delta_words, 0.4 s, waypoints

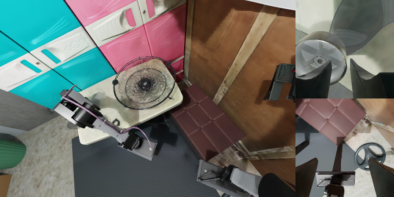R 348 414 173, 17 88 44, 93 0 -36, 87. L -558 688 326, -27 93 25, 66 -1 75, 30. Camera 730, -19 86 47, 98 22 0

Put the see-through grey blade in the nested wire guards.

R right 0 L right 2 down 2 away 2 cw 1 open 1
